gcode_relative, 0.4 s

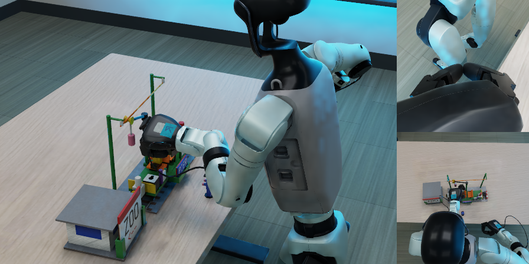R 67 -182 60, -38 53 -76, 81 59 1, 0, tips -9 79 122, -7 86 119, -47 42 56. L 327 -35 115, 41 -49 -77, 88 -3 48, 32, tips 12 59 127, 12 99 130, 46 40 54. Camera -291 1056 861, 37 -79 -50, -91 -42 0

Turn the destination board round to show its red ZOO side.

T1 G91 G1 X39.3 Y11.5 Z-21.5 A-9.4 B-3.6 C1.9 S4.3
T1 M100 (thumb) -0.2 -1.3 0.5
T2 G91 G1 X-39.6 Y12.8 Z-10.0 A-3.6 B1.7 C-3.2 S38.7
